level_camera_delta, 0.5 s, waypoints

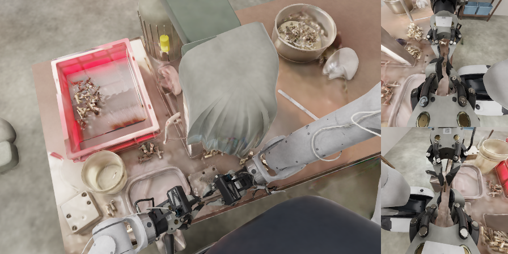R 48 797 104, -82 39 -41, -45 1 89, 18. L 23 782 90, 83 37 41, 44 -1 -90, 5. Camera 937, 0 92 38, 100 0 0

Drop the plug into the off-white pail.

R549475525500500500501 L403481508481479517495
